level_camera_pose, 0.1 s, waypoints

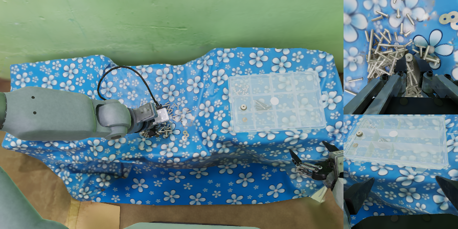R 334 767 146, -20 59 78, 97 3 23, 101. L -110 864 254, 33 92 23, 31 12 -94, 13. Camera 873, -9 95 31, 100 9 0
R584692286480559578597503523101 L473716314533592523531512406013

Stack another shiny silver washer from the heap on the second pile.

L472713313532592522531512406008
